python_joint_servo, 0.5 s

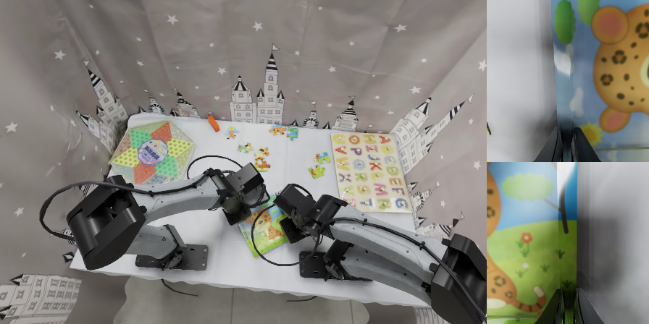R joints 53 56 24 -48 3 23, 99 -112 23, 15 11 -98, 50 -87 -2, 10. L joints -51 76 35 -37 2 9, 139 48 24, 10 -18 -98, -87 -49 0, 10. Camera -120 20 827, 47 3 -88, 6 -100 0
right.servo_j([0.926, 0.978, 0.417, -0.836, 0.051, 0.401])
right.gripper.move(0.010)
left.servo_j([-0.896, 1.325, 0.606, -0.647, 0.031, 0.165])
left.gripper.move(0.010)

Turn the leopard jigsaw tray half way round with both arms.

right.servo_j([0.726, 1.256, 0.591, -0.736, -0.105, -0.546])
right.gripper.move(0.004)
left.servo_j([-1.346, 1.174, 0.540, -0.849, -0.168, -1.044])
left.gripper.move(0.003)
